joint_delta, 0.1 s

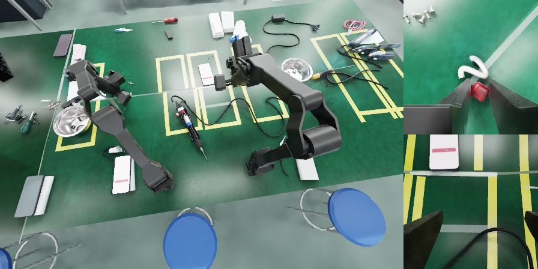R joints 8 88 65 -38 3 6, 375 -158 134, 50 1 -87, 2 -100 0, 86. L joints 28 147 131 -69 20 77, 480 388 19, 22 -27 -94, -76 -65 0, 14. Camera -39 39 659, 34 -4 -94, -15 -99 -1

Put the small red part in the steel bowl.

R500500500500500500501 L514470523440500516486
